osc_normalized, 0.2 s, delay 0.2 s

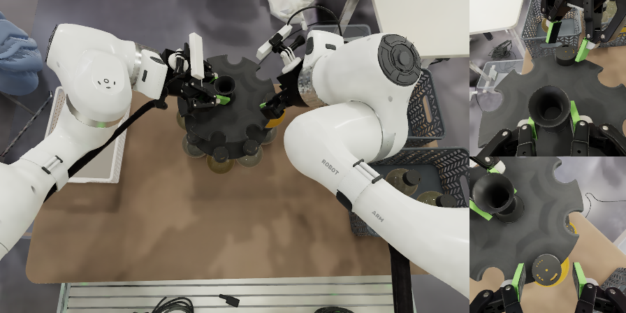R 642 -102 246, 34 34 -88, 72 -69 1, 64. L 662 18 250, 8 -81 -58, -100 -8 -2, 38. Camera 292 -5 862, 32 0 -95, -1 -100 0

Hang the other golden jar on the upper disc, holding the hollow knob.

[-0.098, -0.139, 0.034, 0.000, 0.001, -0.074, -0.51, 0.000, 0.000, 0.000, 0.000, 0.000, 0.000, 0.47]
